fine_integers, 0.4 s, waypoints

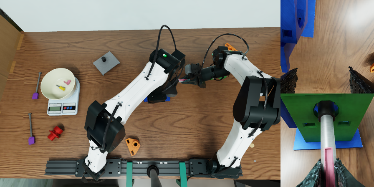R 389 -146 88, -1 82 -57, 100 2 2, 16. L 289 11 155, -5 15 -99, -99 -15 2, 50. Camera 68 33 799, 34 4 -94, 0 -100 -4
38930,-14632,8839,-16127,-16691,-8645,1583,28944,1134,15515,-23048,19939,2091,5019

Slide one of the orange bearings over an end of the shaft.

38898,-13613,9034,-16194,-16770,-8625,0,23820,3344,15555,-23332,18141,3219,5076
